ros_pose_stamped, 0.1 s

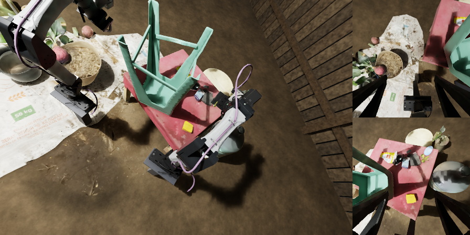R 355 -342 665, 59 15 -79, 7 -99 -13, 90. L 277 352 682, 48 1 -88, 0 -100 -1, 90. Camera -200 -163 1264, 48 -4 -88, 52 -79 32
right_pose: {position: {x: 0.3547, y: -0.3423, z: 0.6653}, orientation: {x: -0.947, y: -0.013, z: -0.312, w: 0.075}}
right_gripper: {position: 0.0896}
left_pose: {position: {x: 0.2769, y: 0.3523, z: 0.6822}, orientation: {x: -0.969, y: 0.002, z: -0.246, w: 0.006}}
left_gripper: {position: 0.0896}

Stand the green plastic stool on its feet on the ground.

right_pose: {position: {x: 0.3990, y: -0.3192, z: 0.6637}, orientation: {x: -0.920, y: -0.045, z: -0.364, w: 0.139}}
